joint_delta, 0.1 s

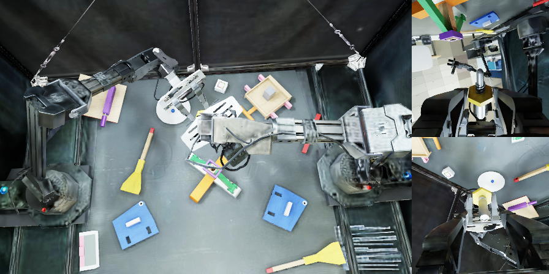R joints -4 13 -20 -27 88 -129, 133 -12 271, 45 10 -89, -54 82 -19, 46. L joints 45 34 -10 -77 92 -54, 163 -4 214, -80 -57 -18, 54 -82 20, 35. Camera -160 -4 981, 32 -1 -95, -7 -100 -1

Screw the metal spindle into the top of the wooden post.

R495505515501480501501 L500500500500500500465
